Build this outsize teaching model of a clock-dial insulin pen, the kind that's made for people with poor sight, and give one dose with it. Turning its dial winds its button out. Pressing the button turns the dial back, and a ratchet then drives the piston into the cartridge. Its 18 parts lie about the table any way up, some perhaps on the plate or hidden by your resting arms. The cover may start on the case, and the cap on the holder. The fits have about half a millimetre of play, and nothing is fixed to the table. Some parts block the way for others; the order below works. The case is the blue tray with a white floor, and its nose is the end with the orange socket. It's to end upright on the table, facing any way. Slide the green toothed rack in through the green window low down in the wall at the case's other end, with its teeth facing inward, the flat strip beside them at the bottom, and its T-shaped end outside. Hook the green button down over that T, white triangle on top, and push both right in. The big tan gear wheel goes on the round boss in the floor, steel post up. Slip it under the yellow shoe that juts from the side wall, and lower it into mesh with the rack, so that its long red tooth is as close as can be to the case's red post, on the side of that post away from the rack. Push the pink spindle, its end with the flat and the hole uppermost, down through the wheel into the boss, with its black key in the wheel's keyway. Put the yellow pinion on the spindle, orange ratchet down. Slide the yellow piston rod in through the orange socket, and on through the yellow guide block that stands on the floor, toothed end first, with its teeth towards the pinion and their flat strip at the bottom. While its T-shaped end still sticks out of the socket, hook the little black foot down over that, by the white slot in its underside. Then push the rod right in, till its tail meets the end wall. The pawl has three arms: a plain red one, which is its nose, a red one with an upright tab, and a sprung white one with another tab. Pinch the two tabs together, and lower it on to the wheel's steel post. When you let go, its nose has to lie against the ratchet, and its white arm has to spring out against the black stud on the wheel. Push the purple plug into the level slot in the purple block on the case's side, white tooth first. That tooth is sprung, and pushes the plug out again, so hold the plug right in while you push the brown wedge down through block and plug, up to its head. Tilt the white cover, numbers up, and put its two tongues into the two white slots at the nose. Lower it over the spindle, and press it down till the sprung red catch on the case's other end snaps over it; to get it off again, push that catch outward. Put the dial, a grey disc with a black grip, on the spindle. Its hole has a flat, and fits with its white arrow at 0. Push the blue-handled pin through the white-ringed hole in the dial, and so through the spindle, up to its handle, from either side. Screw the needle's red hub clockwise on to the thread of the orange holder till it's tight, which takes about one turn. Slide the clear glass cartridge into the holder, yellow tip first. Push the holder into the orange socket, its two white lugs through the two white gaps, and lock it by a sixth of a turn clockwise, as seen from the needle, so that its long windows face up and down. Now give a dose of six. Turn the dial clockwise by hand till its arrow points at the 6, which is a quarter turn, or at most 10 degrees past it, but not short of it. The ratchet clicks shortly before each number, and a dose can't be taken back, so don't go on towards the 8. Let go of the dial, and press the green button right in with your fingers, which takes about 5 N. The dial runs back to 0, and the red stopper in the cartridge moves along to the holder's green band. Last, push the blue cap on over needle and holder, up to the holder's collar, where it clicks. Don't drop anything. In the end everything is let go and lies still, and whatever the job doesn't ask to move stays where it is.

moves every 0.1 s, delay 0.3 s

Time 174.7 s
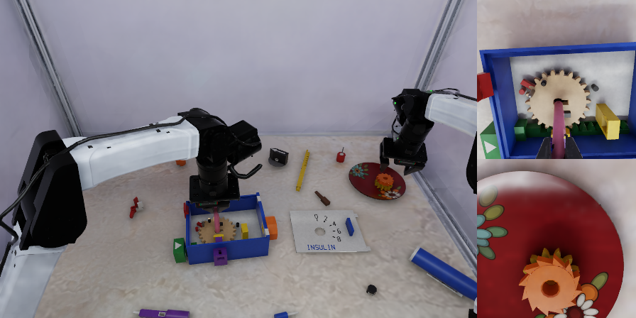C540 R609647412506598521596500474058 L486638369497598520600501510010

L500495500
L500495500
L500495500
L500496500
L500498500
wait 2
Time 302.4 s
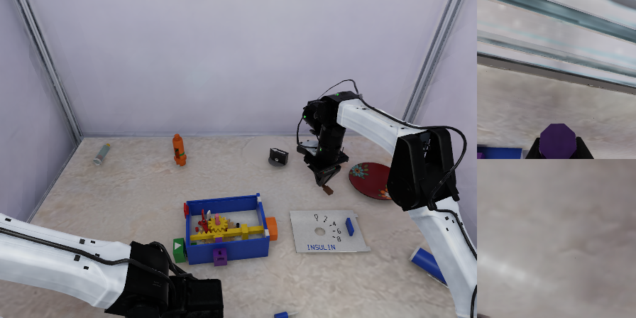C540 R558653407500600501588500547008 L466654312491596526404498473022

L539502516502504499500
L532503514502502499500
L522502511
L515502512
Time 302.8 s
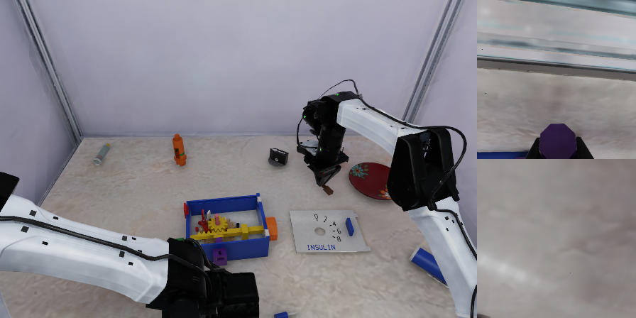C540 R558653407500600501588500547008 L481655314496596527401500487022

L510501513
L508501514
L506502514
L505502512
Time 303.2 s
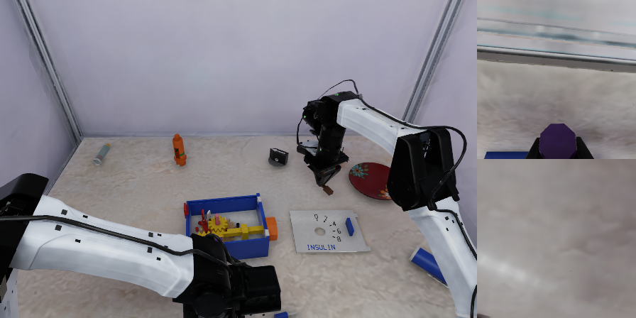C540 R558653407500600501588500547008 L488656317498596527401501488022

L505502511
L505502511
L504502510
L502502508
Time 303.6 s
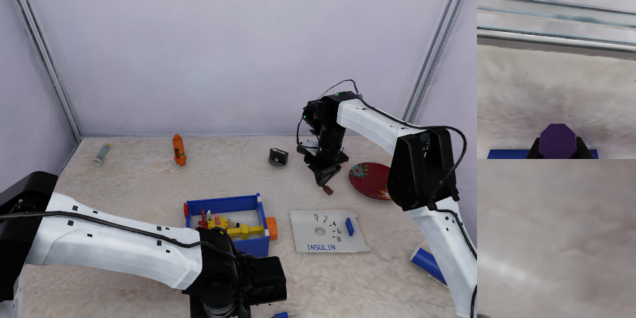C540 R558653407500600501589500547008 L491656320498596527401501488022

L501501506
L500501505
L500501504
L500501504
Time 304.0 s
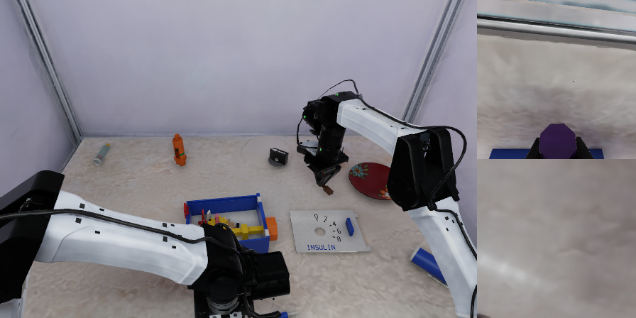C540 R558653407500600501589500547008 L492656321498596527401501488022

L500501504
L500501504
L500501503
L499500502
hold
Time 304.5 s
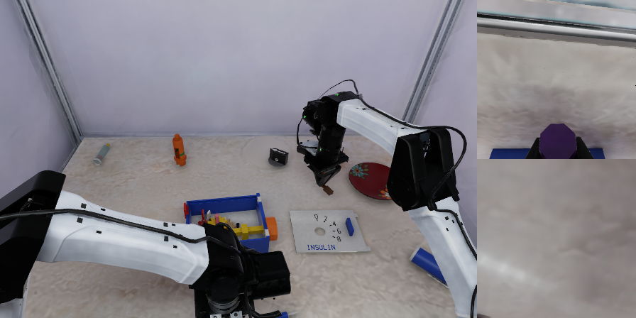C540 R558653407500600501589500547008 L492656322498596527401501488022

hold
hold
L500500503
L499500506
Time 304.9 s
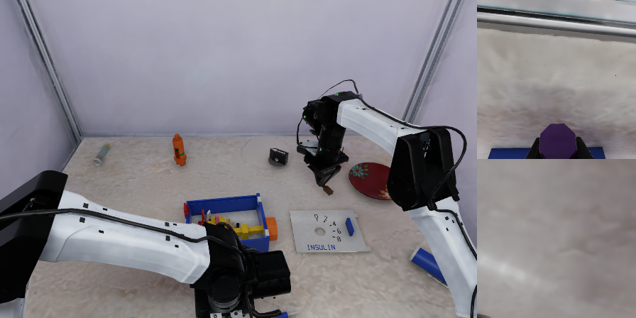C540 R558653407500600501589500547008 L492656323497596528401500488022

L499500509
L499499510
L499499510
L500499509
L501499508
L502499507
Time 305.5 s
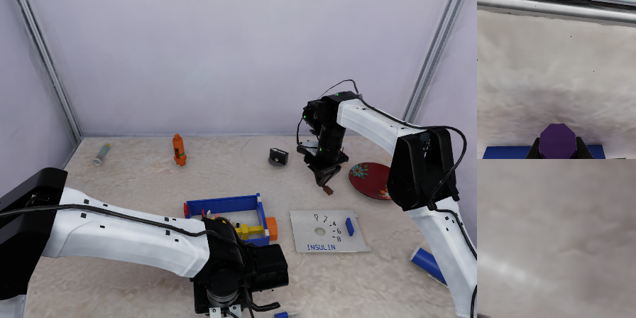C540 R558653407500600501589500547008 L491656325496596528401500488022

L503499508
L503499508
L504499510
L504499510
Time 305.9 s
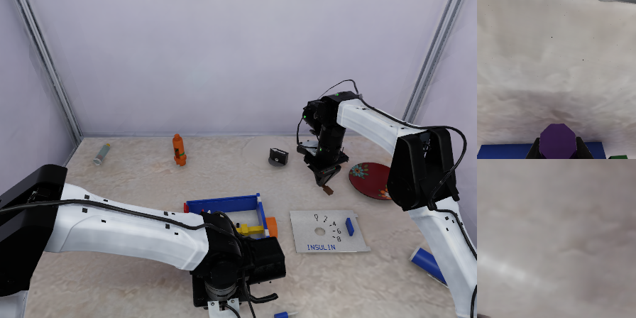C540 R558653407500600501589500547008 L490656328495596528401499488022

L504499509
L503500509
L503500509502500498500
L503500509502500498500
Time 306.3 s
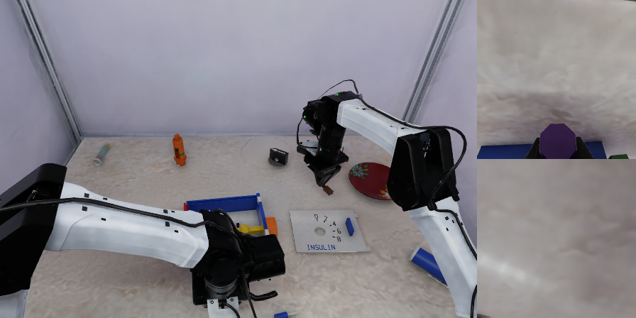C540 R558653407500600501589500547008 L490656328495596527401498489022

L503500509502500498500
L503500509502499498500
L504500508503499498500
L504500506503499498500
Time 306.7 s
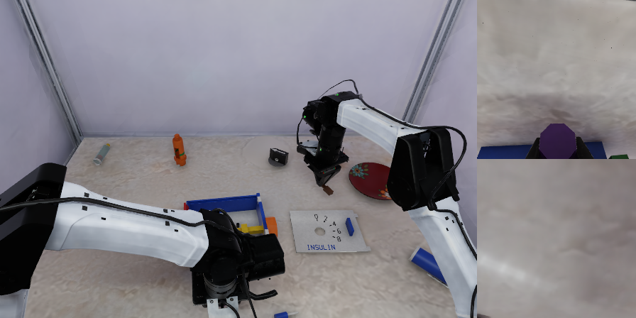C540 R558653407500600501589500547008 L490656328495596526401498489022

L503500503
L503500502
L503500502
L502499502
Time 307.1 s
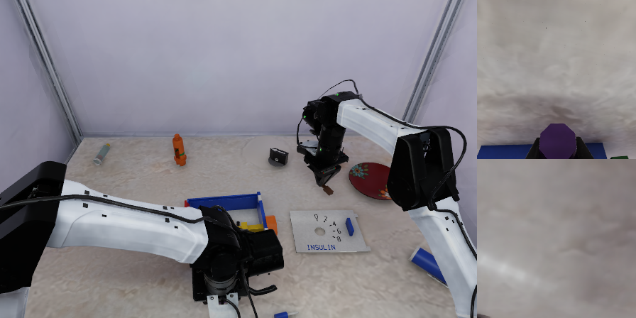C540 R558653407500600501589500547008 L490656330496596526401499489022

L499500497
L499499494
L499499494
L499499494
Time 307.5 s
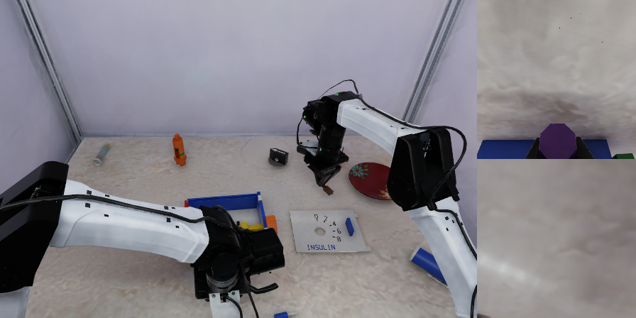C540 R558653407500600501589500547008 L491656332497595530401500488022

L499499495
L498499496
L498499502
L497499507498501500500
L497499511
L498499509
L498499509
L498499507498502500500
L498499508498502500500
L498499509497502500500
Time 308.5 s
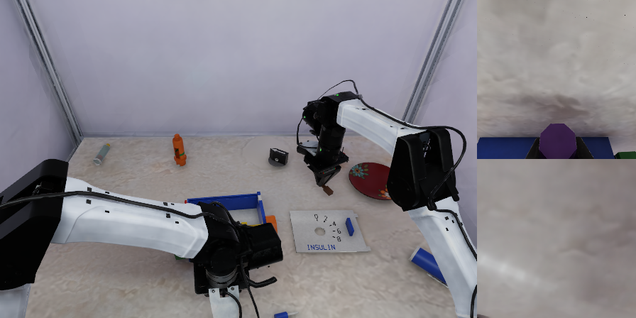C540 R558654407500600501589500547008 L490656334497595530401501488022

L498499509497502500500
L499499507497502500500
L500499503497502500500
hold
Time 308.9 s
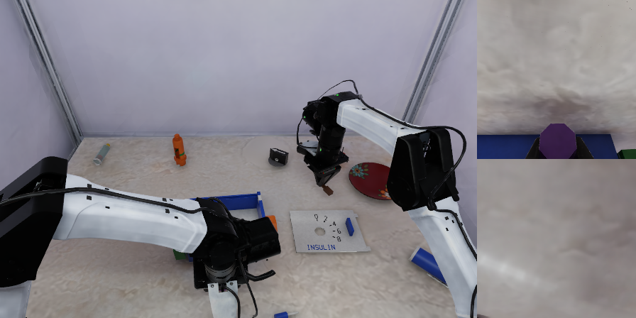C540 R558654407500600501589500547008 L490656337497595530401501489022

hold
hold
R494499486496504502500 L500499499497501500516
R488497472492508505500 L501499499498501500516
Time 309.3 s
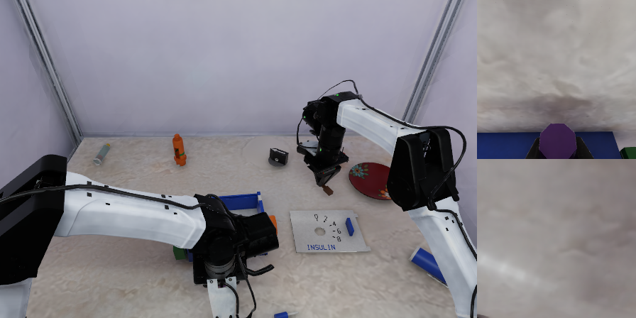C540 R558654407500600501589500547008 L490656338498595530401501490022

R485495467491509506500 L501500498498500500512
R478483463492511508500 L499501497
R472469465496512511500 L498503497
R473464469498512511500 L497503497
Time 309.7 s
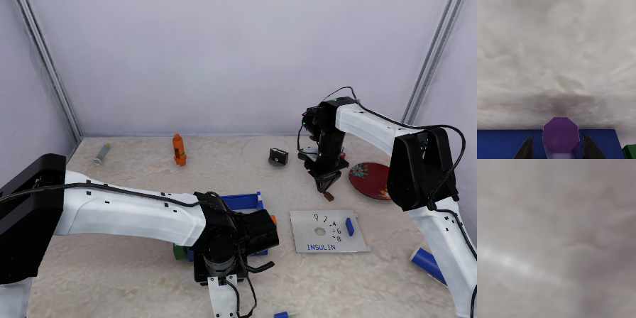C540 R558659402501600493590502543008 L490656339499595530400501490037

R472465467497513512500 L498496496
R472470466495514512500 L498489495
R475476467494513511500 L499486494
R474476464493513511500 L500479493
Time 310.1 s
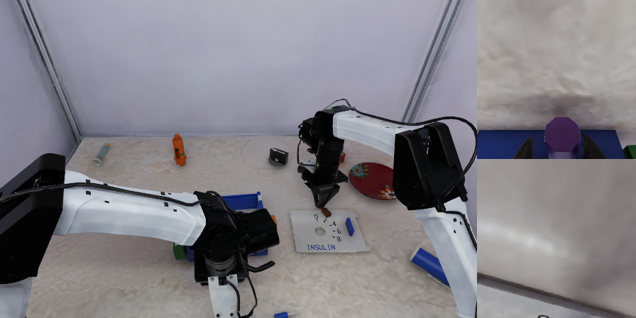C540 R554658390496598483594510533008 L490656339499596529400501491037

R472475463493514511500 L500473491
R474475466495513511500 L501472490
R472473465494514512500 L508471488503496494500
R471474464494514512500 L514471487506492489500
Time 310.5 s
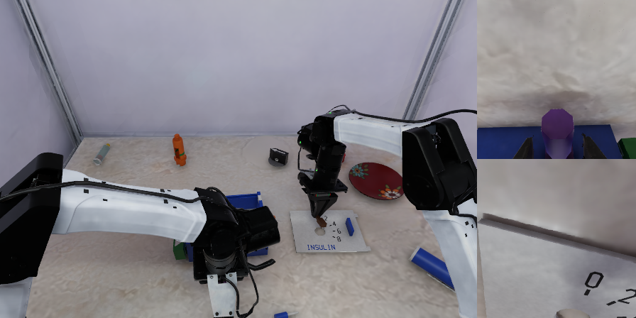C540 R549657379488596475597517520008 L490653338496596528400499491037

R473475468494513512500 L515474489507491487500
R472476465493514512500 L519473490509489484500
R471476463492515513500 L522473493510487482500
R474477466493513512500 L521476496510487483500
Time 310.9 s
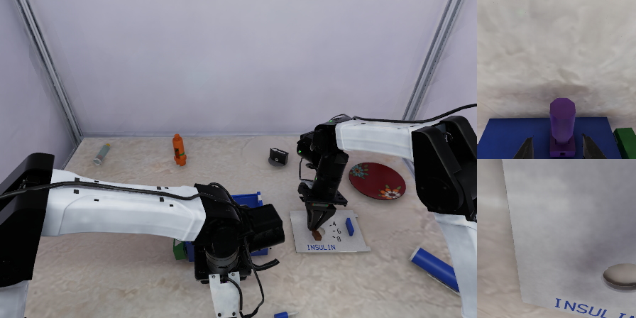C540 R544655368480593469597523506008 L492648335498596528401501489037

R472476465492514512500 L523478496511486482495
R470476465492514513500 L524478496512485481495
R473477467492513512500 L523478497511486481500
R472476464492514513500 L524478496511486480500
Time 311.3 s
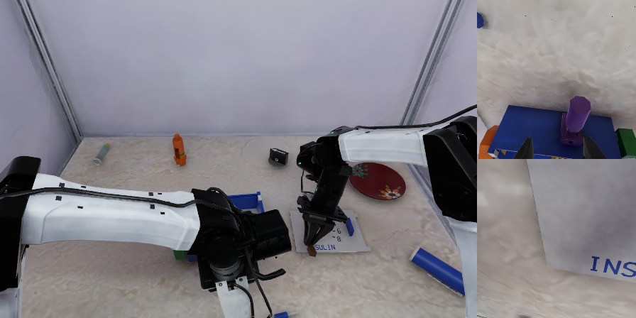C540 R539653356471588464596529492008 L496644332505594533402512482037

R470476465492515514500 L524478497512485479500
R473477468492513513500 L522479498511486480500
R477478480495509511500 L524480496512485478500
R481480494498506509500 L526481495513483476500
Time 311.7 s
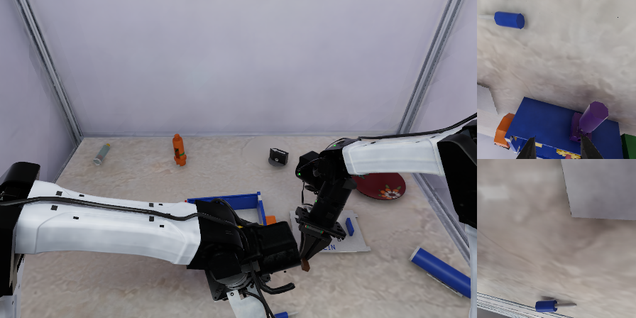C540 R534652345461583460592532478008 L502642329512590541407524474033

R487483499499504508500 L529483494514482475500
R491484498499502507500 L530487493514481474500
R492484496499501506500 L522492497511484480500
R493484496500500506500 L521497499511484481500
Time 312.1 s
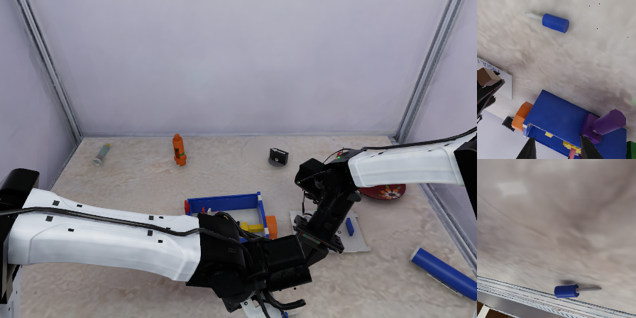C540 R530650339454579460588535468008 L508639327521584550415541468033

R494485497500500505500 L519497500510485482500
R496489497500499504500 L521495499510486482500
R498495498 L518493499508489484500
L518490499508490484500
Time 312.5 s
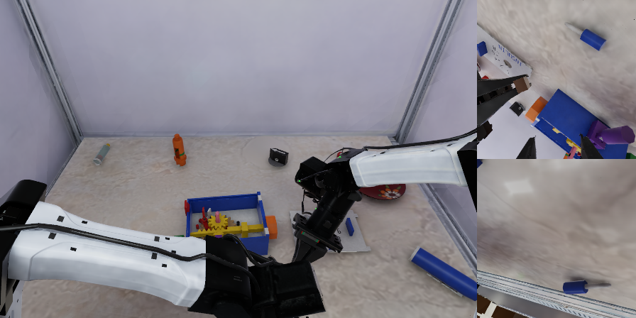C540 R528648339451578461586538466008 L514637324526576560426555463033

L517488500508490484500
R501502499 L518488499508490484500
R501502499 L518490498508491485500
R501502500 L517491498507491485500
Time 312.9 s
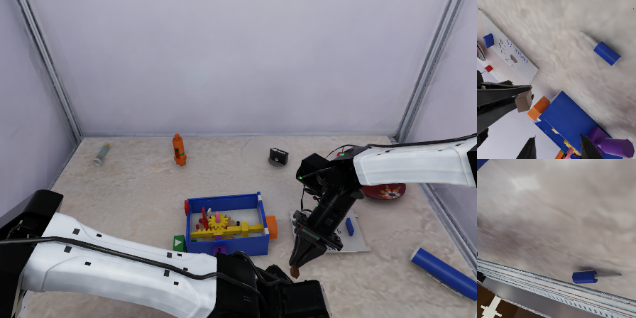C540 R527646339448576461585541466008 L517638323527570566433563460033

L516491498507491486500
L513490499506493487500
L511490499505494489500
L508491500505495491500
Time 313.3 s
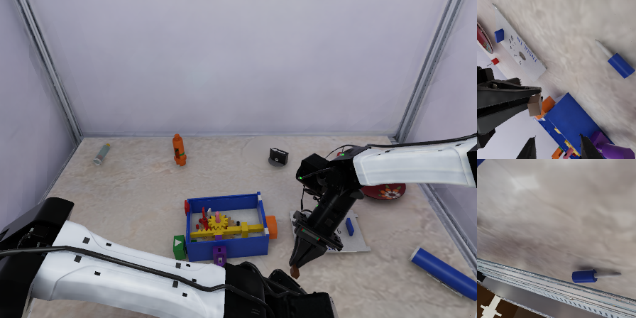C540 R528646339448576460585540466008 L520638323528566570439569460033

R500502501 L507491500504496492500
R500502501 L507492500504497492500
R500502501 L506492500504497493500
R500501501 L506493500503497493500
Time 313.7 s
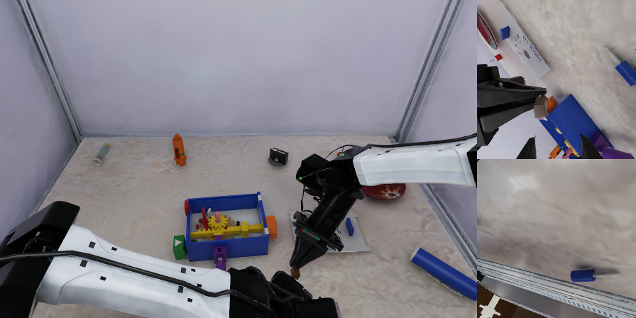C540 R528646338449576460585540467008 L521638322528564572443571459033

R500501501 L504496500502498495500
L502498500501499497500
hold
hold
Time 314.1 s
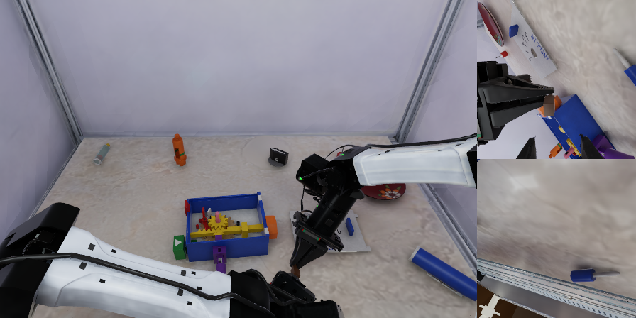C540 R528646338449576460585540467008 L522636322530560574448575460033

L499503500
L498503500
L498503500
L498503500
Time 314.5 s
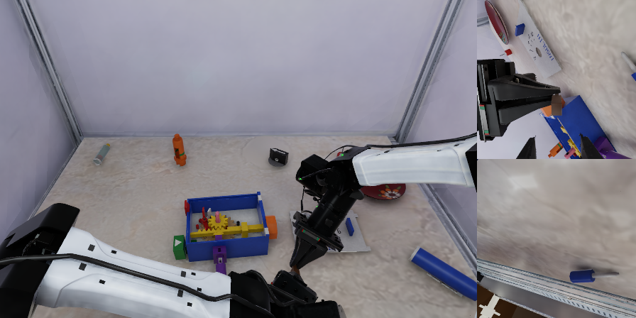C540 R528646338449576460585540467008 L523635323531559575450577460033

L498503500
L498503500
L498503500
L501508508499500502500
L504512515498500502500
L506515519497500502500
L507515520496500502500
L507509516497500501500
L508505511497501500500
L510501508498502499500
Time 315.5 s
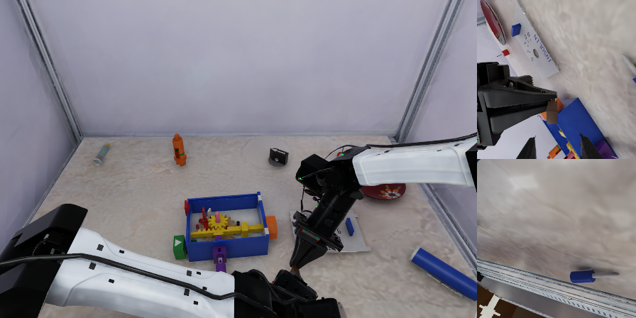C540 R528646338449576460585540467008 L524638325530559575450576459033

L511500508498502499500
L511500510
L511500511
R498499499 L510501512
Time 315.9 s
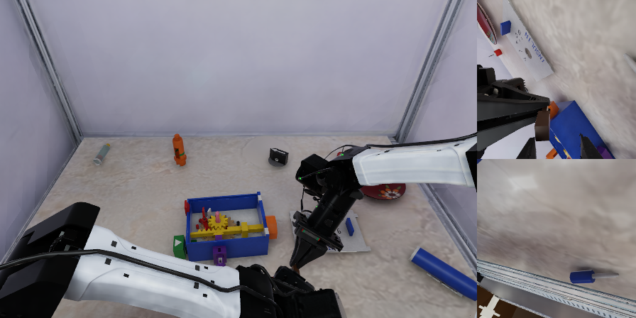C540 R528646339449576460586540467008 L524642328528561574448574458033

R497498499 L511501513498501498500
R497497498 L510500512498501497500
R497496497 L510499511498500497500
R496495496 L510498510498500497500
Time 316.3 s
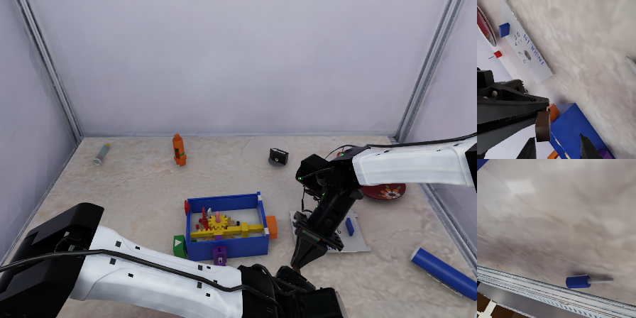C540 R528647339451578461586539467008 L524643329528561574447574459033

R496495496 L509499510498500497500
R496496496 L509498510498500497500
R496496496 L509498510498500497500
R496496496 L509498509498500497494
R497497497 L507499507498500497494
R504502503502501498500 L502497498500501499488
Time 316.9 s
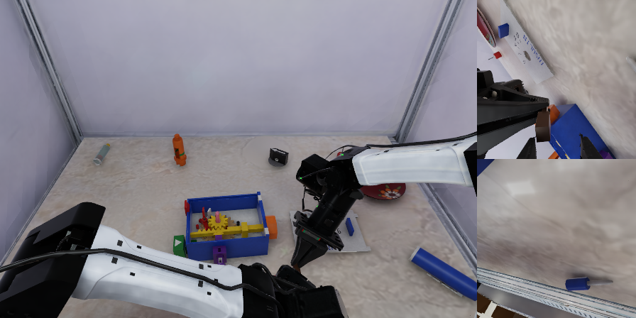C540 R529647340450578461586539467008 L525643329528562574446574459033

R506503504502502497500 L501496492500502500488
R506504504502501496500 L500496493501501500488
R506504504502501496500 L498496496500501501490
R506504504502501497500 L498496496501500500491
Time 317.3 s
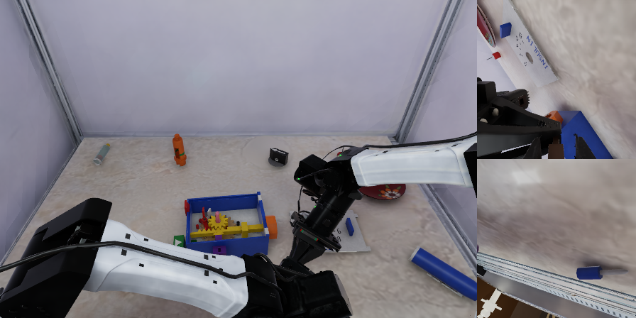C540 R526646338447574458585542467008 L527644333529562573449574457022

R505504504503501497500 L498497496500500501493
R504503504503501497500 L497497497500500501494
R504503504503501497500 L497497497501500501495
R504503503502501498500 L497497497500500501495
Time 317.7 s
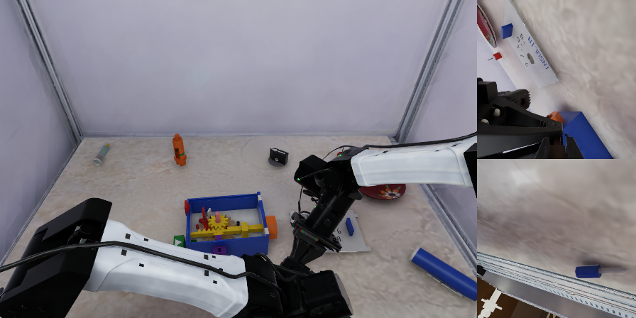C540 R526646337447574458585541467008 L527644333529562573449575457011

R503503503502501498500 L497497497500500501504
R503503503502501498500 L497497498
R503503503 L497498498
R503503503 L498498498
R503503503 L498498498
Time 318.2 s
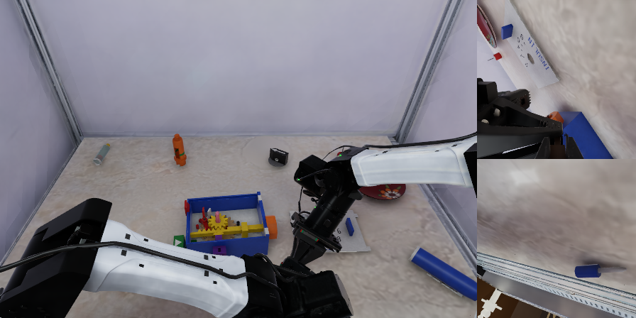C540 R526646337448574458585541467008 L527644333529562573449575457010

R503503503 L498498498
R503503502 L498498498
R503503502 L498499498
R503503502 L498499498
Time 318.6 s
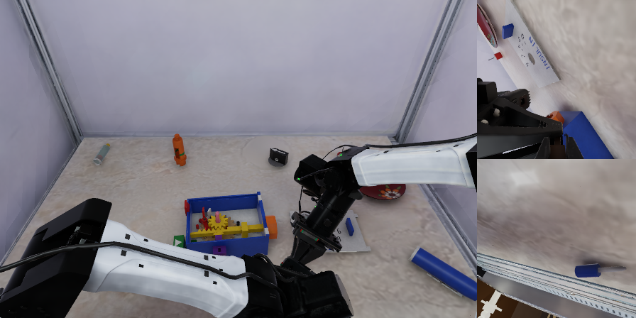C540 R526645337448575458585541466008 L527643333529562573449575457010

R503504502 L498499498
R504504502 L498499499
R503504502 L498499499
R504504502 L498499498
R504504502 L498499498
R503504502 L498499499
R503504502 L498499499
R503504502 L498499499
R503504502 L498499499
R504504502 L498499499
R503504502 L498499499
R503504502 L498499499
R503504502 L498499499
R504504502 L498499499
R503504502 L498499499
R503504502 L498499499
R503504502 L498499499
R503504502 L489492499498494497500
R503504502 L481484500496487493500
R504504502 L472476501494481490500
R506506504 L465471503493477489500
R509510506502500496500 L460467505492474488500
R513514507502500493500 L454465507493472489500
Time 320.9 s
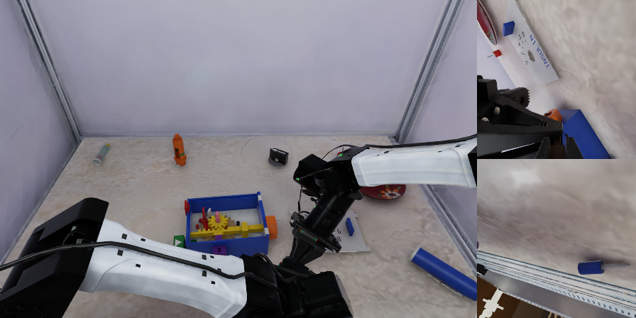C540 R525644337447573458584542466009 L526642332529562573454575453010

R515518507502501491500 L450465509494471491500
R518521508502501488507 L445463511495470493500
R521525509503501486515 L442464513495469495500
R525530510503501484515 L438464515495469496500
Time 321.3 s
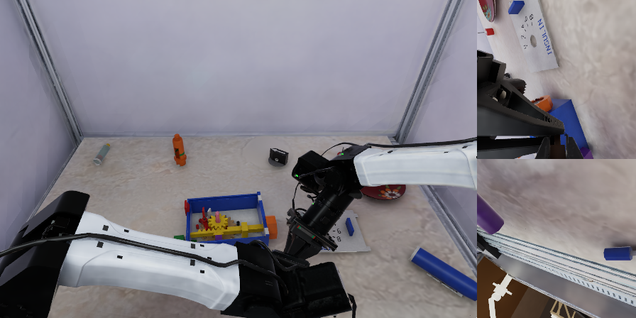C540 R521639335440567457580549466009 L523637331525566570476575438010

R527531507501501483510 L438466518496469497500
R510517492496497493500 L460475520496470489500
R504500488493495499500 L474491521495470488500
R506489491492495502500 L478501522494471487500
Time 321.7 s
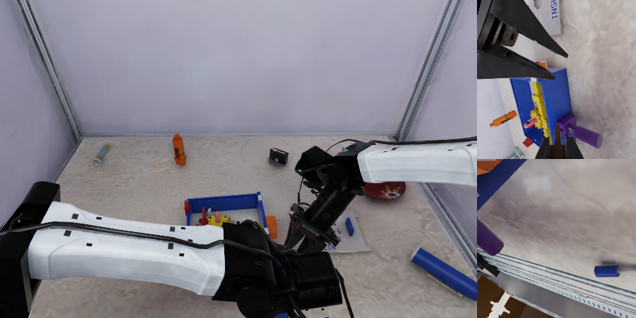C540 R526643341444576465582545465023 L510627330512571569496570429011

R510478497492496503500 L483504520493471486500
R511468505494497505500 L486507518492472485500
R515471495500494505495 L490506516492474485500
R520479478503490504495 L494507516493477486500
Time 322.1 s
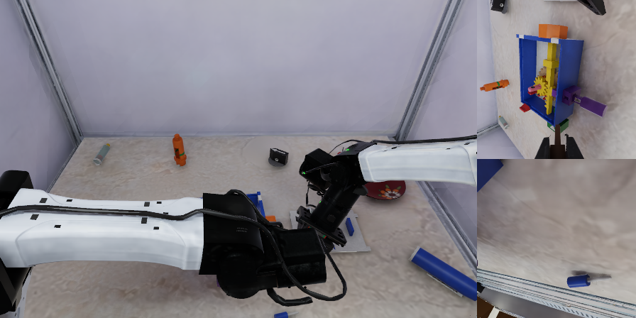C540 R531645341451580464586537466023 L500620333501573568520567428011

R522486464505488503494 L496508515494480487500
R517487464505489503494 L499508514495484489500
R512489470506489503494 L500507514496484489500
R506493474506489503494 L500506514496485489500
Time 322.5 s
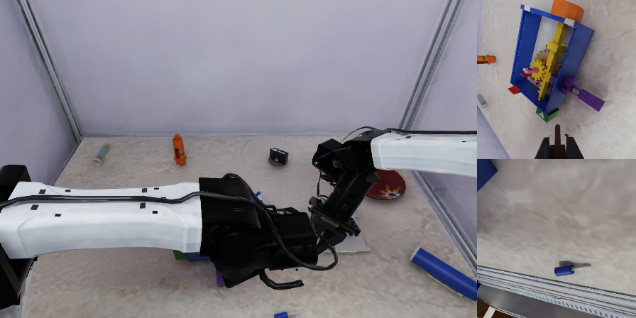C540 R538640342453581466587537469019 L495620335494577563542559431011

R505496475505489503495 L501505515496485489500
R503495477505490503500 L501505515496486490500
R500494482505491504500 L502504515497488491500
R496494486503493505500 L504504513498491492500
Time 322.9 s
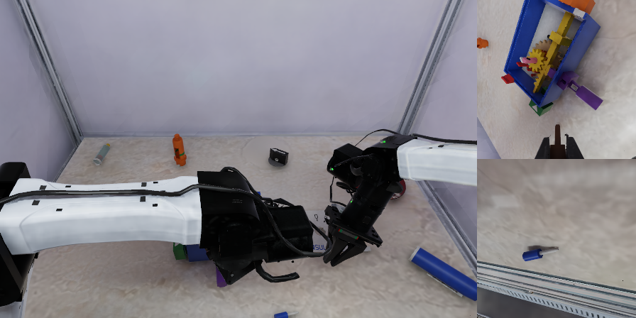C540 R545639335458586469591537479010 L493621335491580559553554435011

R494494487503492505495 L504505514498490492500
R493495487504491504495 L503505515497489491500
R493495485506489504500 L502505516497487490500
R493494484507489504500 L501506517496486489500
